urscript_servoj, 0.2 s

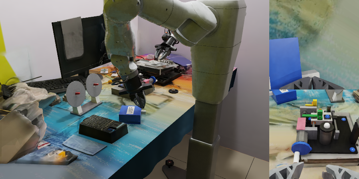R joints -143 25 108 -88 74 -25 60, 385 -236 169, 4 83 -56, 100 -6 -1, 26. L joints -46 -31 81 -127 -74 36 -24, 208 204 64, -21 -28 -94, -86 -40 31, 0. Camera -335 999 522, 55 -75 -36, -81 -59 -1
servoj([-2.5031, 0.4395, 1.8903, -1.5395, 1.2946, -0.4387, 1.0408]) # right
rq_move(171) # right
servoj([-0.8081, -0.5402, 1.4153, -2.2231, -1.2953, 0.6300, -0.4255]) # left
rq_move(255) # left

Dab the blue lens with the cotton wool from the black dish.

servoj([-0.8691, -0.5456, 1.3908, -2.2583, -1.3545, 0.6848, -0.4234]) # left
